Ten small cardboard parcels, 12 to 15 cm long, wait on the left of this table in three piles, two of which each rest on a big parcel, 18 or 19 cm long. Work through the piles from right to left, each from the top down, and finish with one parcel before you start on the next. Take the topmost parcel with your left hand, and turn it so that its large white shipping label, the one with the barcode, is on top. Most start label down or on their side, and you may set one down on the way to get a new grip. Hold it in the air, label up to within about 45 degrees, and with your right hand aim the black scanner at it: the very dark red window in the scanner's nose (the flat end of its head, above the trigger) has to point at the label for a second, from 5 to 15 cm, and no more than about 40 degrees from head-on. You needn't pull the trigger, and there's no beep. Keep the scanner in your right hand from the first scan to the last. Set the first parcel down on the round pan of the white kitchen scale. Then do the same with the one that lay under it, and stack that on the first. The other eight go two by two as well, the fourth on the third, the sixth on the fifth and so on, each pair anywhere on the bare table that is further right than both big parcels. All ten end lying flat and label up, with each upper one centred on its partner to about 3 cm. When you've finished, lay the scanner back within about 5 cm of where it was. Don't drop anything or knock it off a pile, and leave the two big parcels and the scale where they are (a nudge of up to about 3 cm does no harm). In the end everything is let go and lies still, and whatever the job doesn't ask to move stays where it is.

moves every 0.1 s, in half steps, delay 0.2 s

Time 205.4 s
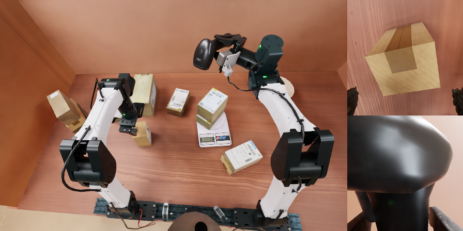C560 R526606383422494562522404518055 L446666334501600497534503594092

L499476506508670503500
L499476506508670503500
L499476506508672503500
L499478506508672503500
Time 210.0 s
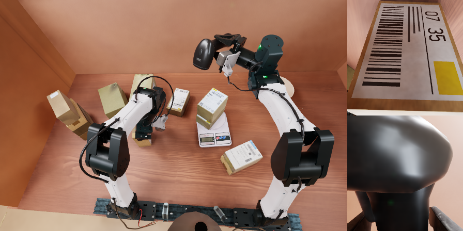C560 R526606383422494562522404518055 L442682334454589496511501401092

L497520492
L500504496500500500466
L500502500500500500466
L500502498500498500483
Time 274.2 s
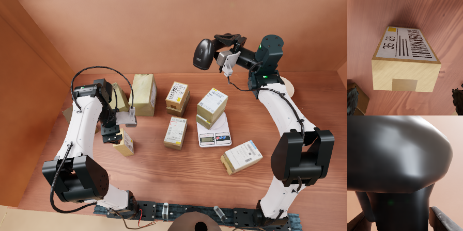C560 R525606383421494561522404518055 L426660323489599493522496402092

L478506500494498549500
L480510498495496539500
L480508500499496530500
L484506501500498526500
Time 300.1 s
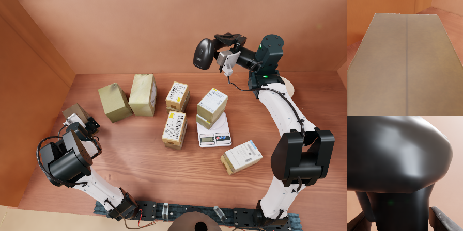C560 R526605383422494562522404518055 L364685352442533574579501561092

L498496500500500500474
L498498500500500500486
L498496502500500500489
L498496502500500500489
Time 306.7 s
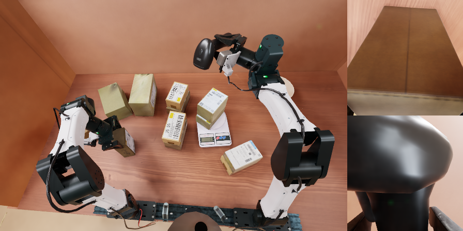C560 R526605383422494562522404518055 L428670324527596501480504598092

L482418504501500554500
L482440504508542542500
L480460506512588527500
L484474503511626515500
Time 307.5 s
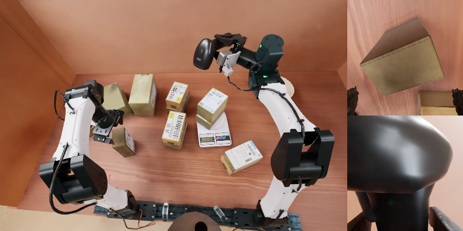C560 R526605383422494562522404518055 L427660323504600498543501590092

L497476506512668505500
L497478506512668505500
L497478506510670505500
L499478506510670505500
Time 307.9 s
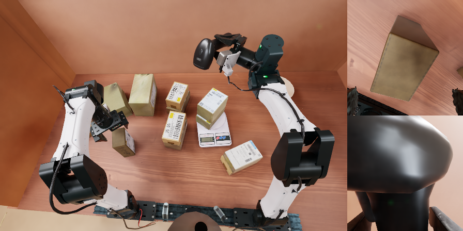C560 R526605383422494562522404518055 L426660322505600498594496535092

L499478506510670505500
L499478506512670505500
L499478506510670503500
L501478506510670503500
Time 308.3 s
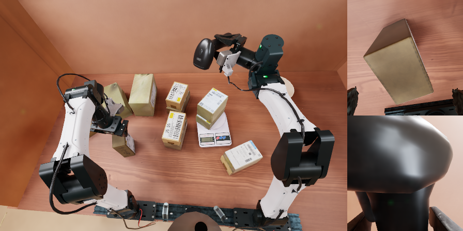C560 R526605383422494562522404518055 L425660322505600497591494458092

L501478508510668503500
L499478508505624514500
L499478508502580526500
L497482506499544538500
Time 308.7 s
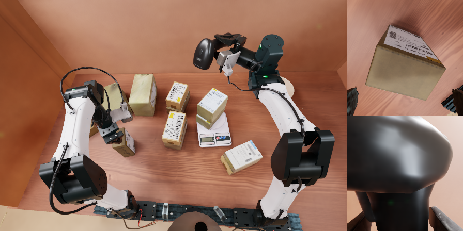C560 R526605383422494562522404518055 L425660322502600495534494406092

L491486507496524549500
L486492505496512552500
L482500504495506557500
L482510502494500547500
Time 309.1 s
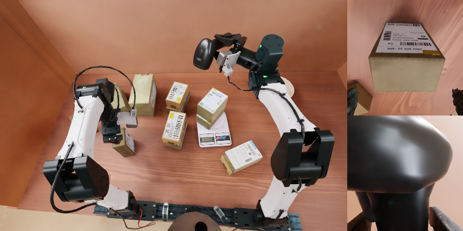C560 R526605383422494562522404518055 L426660323482598493520497402092

L484514499495500539500
L486512501497500530500
L490510503498500526500
L492512505500500524500
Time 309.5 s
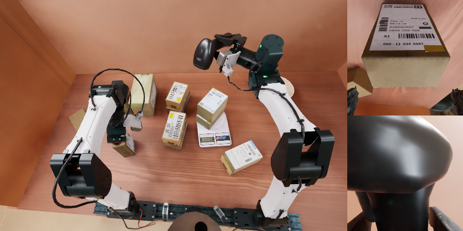C560 R526605383422494562522404518055 L424662322466593489521496402092

L494510504500502520500
L494504504501502514500
L497498506501502510500
L499498506501504508500
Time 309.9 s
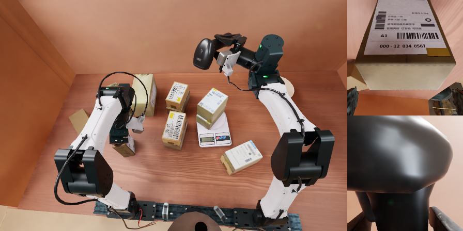C560 R526605383422494562522404518055 L423664322460591488522496402092

L499498506501504506500
L501498506501504506500
L500498504
L500498504
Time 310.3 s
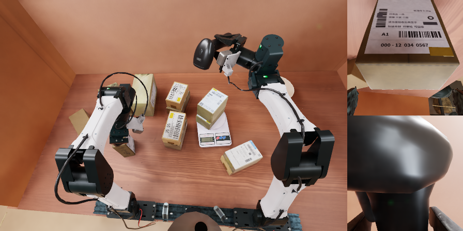C560 R526605383422494562522404518055 L423664322458590488521497402092

hold
hold
hold
hold
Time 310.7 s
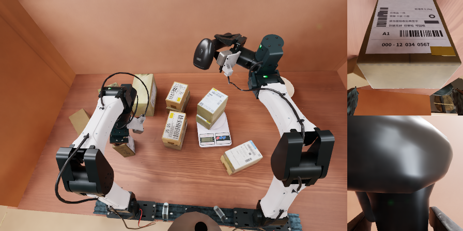C560 R526605383422494562522404518055 L423664322456589488521497402092

L498502500502498502500
L494506497503496506500
L494504497503498506500
L495504492
L497502494
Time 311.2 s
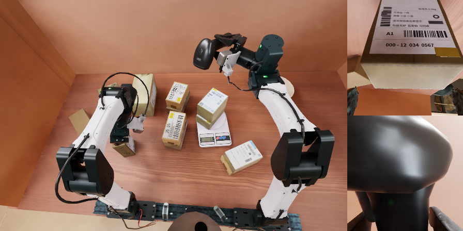C560 R526605383422494562522404518055 L423664323455589489522499402092

L499500492
L499500494
L499500494
L500498496
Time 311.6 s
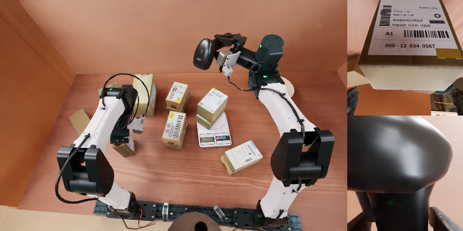C560 R526605383422494562522404518055 L422665323454588489521499402092

L500496496
L500496498
L500496498
L500496498
L500496498
L500496500
hold
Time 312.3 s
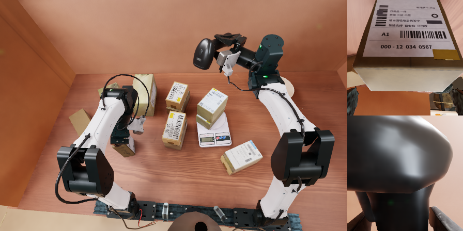C560 R526605383422494562522404518055 L422665322454588489522499402092

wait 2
L500502500
L500506500
L500508500
L500510500
L500512498
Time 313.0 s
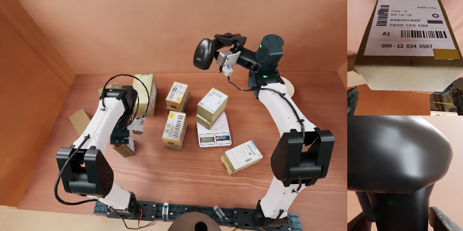C560 R526605383422494562522404518055 L422665322454588489522499402092

L500514498
L500516498
L500516498
L500512498
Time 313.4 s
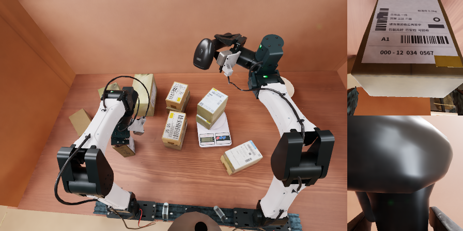C560 R526605383422494562522404518055 L422667322454588490522500402092

L500506498
hold
hold
hold
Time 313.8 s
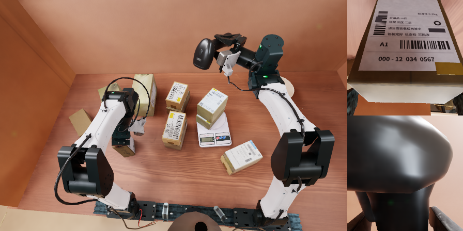C560 R526605383422494562522404518055 L422668322454588489522499402092

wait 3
L500518500
L500534500
L500544496
L500546496498500498500
L500546496
L500548496
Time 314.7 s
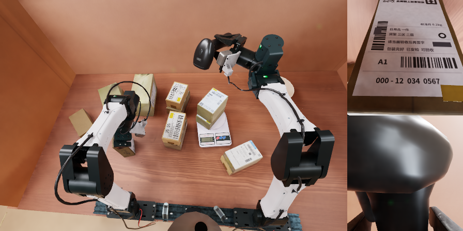C560 R526605383422494562522404518055 L422675322454588491522502402092

L500534496
L500522496494500497500
L500514498494500497500
L500514496494500499500
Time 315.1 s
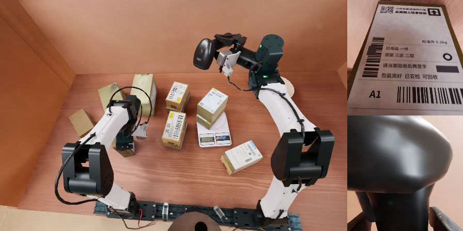C560 R526605383422494562522404518055 L422678322454589492522502402092

L502512496494500499474
L502512496494500497474
L500510498496500498484
L502510498496500498484
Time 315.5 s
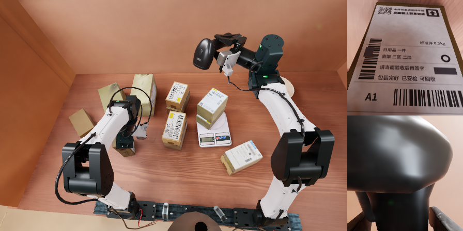C560 R526605383422494562522404518055 L422679322454589492522502402082

L504510498496502498484
L502480498
L502450498496500496490
L502446504
L508446519521494486490
L512454521532488477490
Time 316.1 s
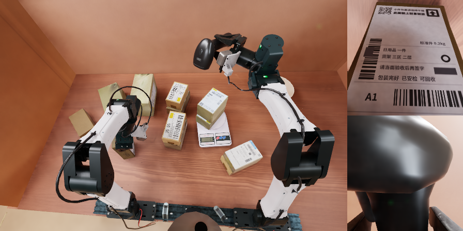C560 R526605383422494562522404518055 L423676320456589487522496402082

L524450518539484469490
L534442521543480464490
L546438522543478460490
L552438526541474458490
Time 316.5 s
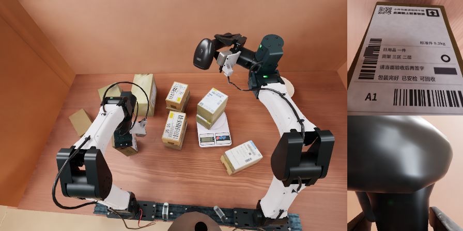C560 R526605383422494562522404518055 L427673322470595495528504404082

R492502495500498500490 L559430533540472456490
R481504492500496500490 L563422535542470454490
R475508488500494500490 L565416535540470454490
R465510485500492500490 L565412533540470452490
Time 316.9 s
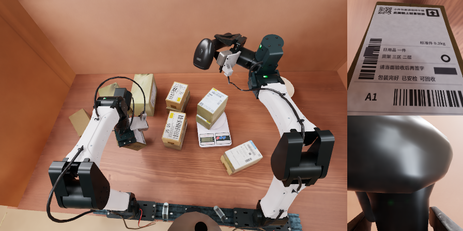C560 R526605383422494562522404518055 L434669324487599504539509409082

R454514480500490500490 L569412532538468453490
R452516478498488500490 L573412532536468451490
R452516476498488500490 L579414529536468451490
R452514476500488500490 L586418525536470449490
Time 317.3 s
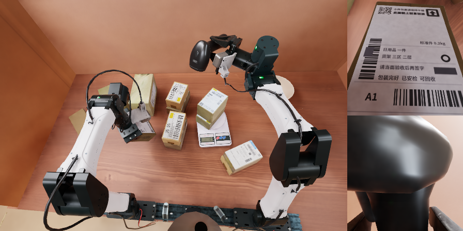C560 R519607381419494558521404518055 L444661329508598518557510418082

R450516474500488500490 L598426516534470449490
R447516472498488500490 L601440503528470447490
R450516474498488498490 L602464491520472448490
R454512476498488500490 L595476488516474450490
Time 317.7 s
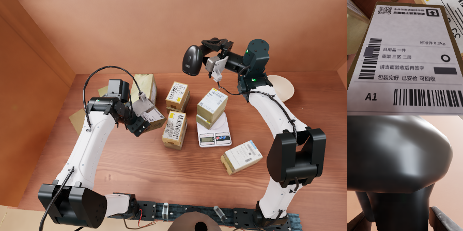C560 R512608379416494554520404519055 L456655333524591535568510427082

R466510479500492500490 L575478484513478459490
R470512482500492500490 L563476485511480463490
R472514482498492500490 L553474487511482467490
R473512484500492500490 L549474488511484469490
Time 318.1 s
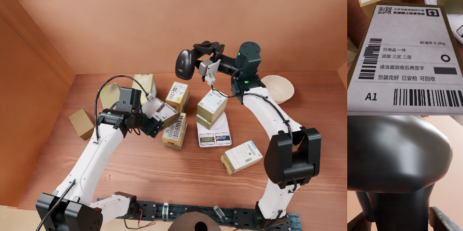C560 R506609376413493550519404520055 L470657333537582544576501435082

R475514484498494498490 L541474488512486471490
R479516488498494498490 L531470489510490477490
R479518488498494498490 L523462492510492479490
R479518488498494498490 L520454496512494479490
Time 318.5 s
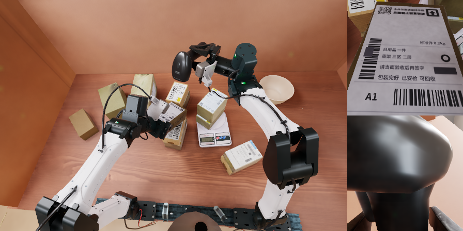C560 R503609375412493548519404520055 L476658332542577548579495440082

R477520488498494498490 L518450498512494479490
R475520488496494498490 L520450496512496479490
R475522488496494498490 L520450496512498479490
R479522490498494498490 L518452494512498481490
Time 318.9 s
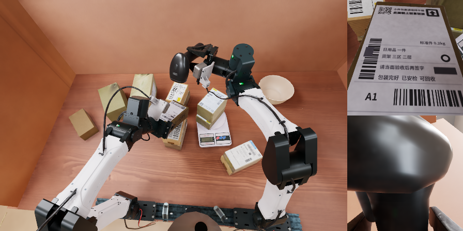C560 R500609373411493546518404520055 L478656333545572552581490443082

R485522493 L514456495511500485490
R492520497 L511460493509500489490
R492520497 L509462493509500491490
R492520497 L507460493511500491490
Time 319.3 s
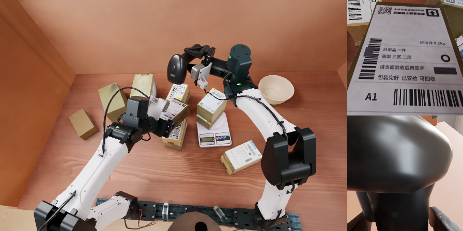C560 R499609373411493545518404520055 L479655334547570553582488443082

R492518497 L505462494511500491490
R494514499 L505462494511502491490
R498508500 L506468496509502493490
L506480497506502496490
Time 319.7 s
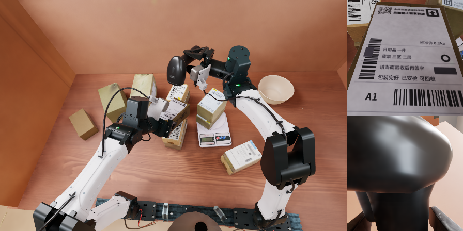C560 R498611372411494544517404521055 L480653333549568555581487443082

L504490500
L502494502
L500494502
L500496502
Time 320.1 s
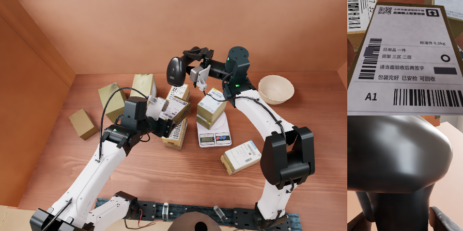C560 R498611372410494544517404521055 L480651333550566556581487443082

L500496500
hold
hold
hold
hold
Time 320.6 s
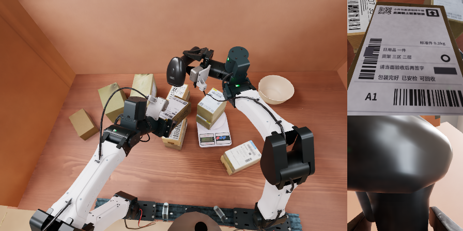C560 R498612372410494544517404522055 L480651333551566556581487442082

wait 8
R527494514 L517512485503508494490
R552488526 L533524467509516487490
R546486524 L527530462503514490490
R556470525502508502490 L534540449499516490490
R558460521502514502490 L544538446503518488490
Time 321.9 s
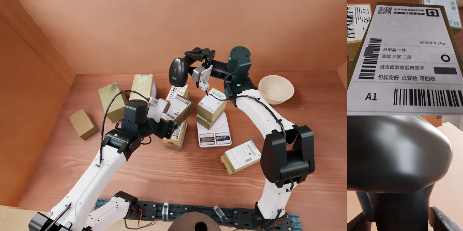C560 R504614376411495545516404523055 L485652329558559557576487436082

R564452523502518504490 L554542433505522486490
R552450516504514504490 L536536451499514490490
R551444514506514503490 L530540449499514492490
R551440512506516503490 L531542445503516492490
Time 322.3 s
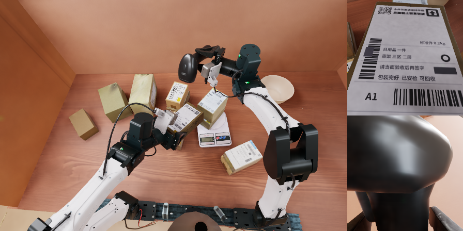C560 R512615379414497550518404524055 L493655321568551553568486428082

R559438513508518503490 L538548430505520492490
R549438510508516503490 L524540450500514496490
R545436506508516501490 L512550451500514498490
R540432503510514501490 L508556449504516500490
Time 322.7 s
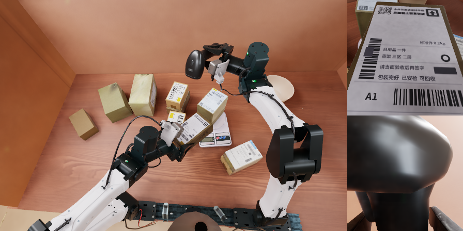C560 R519615382417497556519405524055 L499659312576544548558486420082

R547428504512516501490 L510570431506524499490
R538426501514514501490 L506556449504518502490
R526430496514510501490 L505564459505520508490
R513432491514506501490 L507574463507522509490
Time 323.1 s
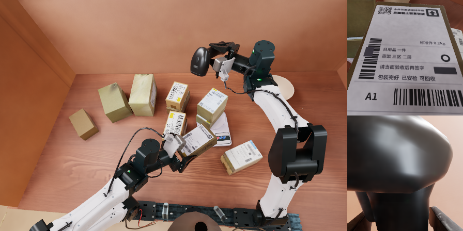C560 R524614384420498559520405524055 L500666304581540542551487415082

R509432489514506501490 L508594455507528513490
R509432489514504501490 L503584462501522516490
R511432489514504501490 L511582465500524518490
R509440487512504501490 L524578472504526518490
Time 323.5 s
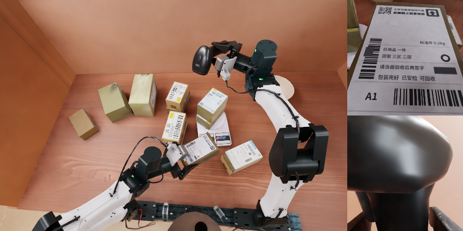C560 R524613384420498560520405523055 L502675299584540536542492410082

R507456487508504501490 L528590470502528520490
R503474494 L512576471500520520490
R502494500 L498568478499512514490
R502506504 L495558486501506508490
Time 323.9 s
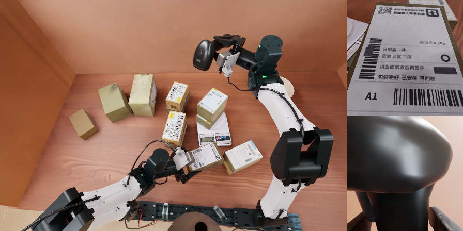C560 R525605382421494561521404517055 L507684296585545526531496405082

R500510504 L491568487497504508490
R500510502 L487568483493504511490
R500510502 L487558485493504511490
R500510502 L489550485495504508490
